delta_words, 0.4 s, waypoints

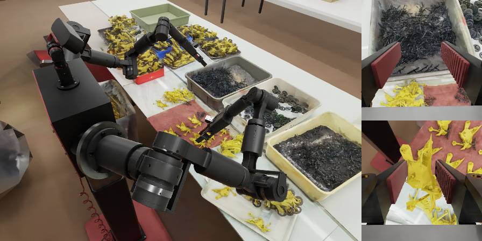R 98 810 741, -47 86 20, 40 1 92, 40. L 130 690 1238, 59 75 29, 45 0 -89, 58. Camera 956, 0 69 73, 100 -1 0

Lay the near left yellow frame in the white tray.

R right 97 down 49 near 151 ccw 5 tipright 3 close 18 L left 2 down 7 away 3 tipleft 1 open 2
